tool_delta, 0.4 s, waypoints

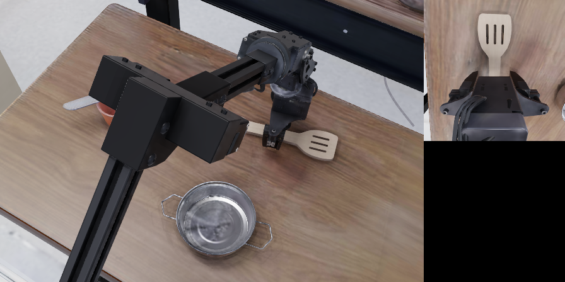R 90 615 411, -1 100 -1, -29 -1 -96, 48. Camera 635, 0 84 54, 100 0 0

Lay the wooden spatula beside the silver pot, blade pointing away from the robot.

R499500510500500500457
